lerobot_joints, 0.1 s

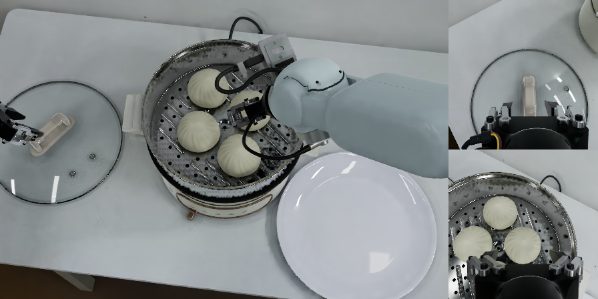R joints 50 67 -106 92 136 -25 21, 577 -46 220, 37 22 -90, 51 -86 0, 89. L joints -47 -37 127 -80 -92 14 19, 543 389 111, 34 -24 -91, -57 -82 0, 54. Camera 112 -37 1138, 38 4 -92, 11 -99 0
{"right_j1.pos": 50.4, "right_j2.pos": 66.6, "right_j3.pos": -106.4, "right_j4.pos": 92.2, "right_j5.pos": 135.6, "right_j6.pos": -24.6, "right_j7.pos": 21.4, "right_grip.pos": 100, "left_j1.pos": -47.3, "left_j2.pos": -37.0, "left_j3.pos": 126.8, "left_j4.pos": -79.6, "left_j5.pos": -92.1, "left_j6.pos": 14.3, "left_j7.pos": 18.6, "left_grip.pos": 60}

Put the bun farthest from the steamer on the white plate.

{"right_j1.pos": 46.3, "right_j2.pos": 69.0, "right_j3.pos": -106.7, "right_j4.pos": 88.1, "right_j5.pos": 134.3, "right_j6.pos": -23.2, "right_j7.pos": 20.2, "right_grip.pos": 100, "left_j1.pos": -47.3, "left_j2.pos": -37.0, "left_j3.pos": 126.8, "left_j4.pos": -79.6, "left_j5.pos": -92.1, "left_j6.pos": 14.3, "left_j7.pos": 18.6, "left_grip.pos": 63}
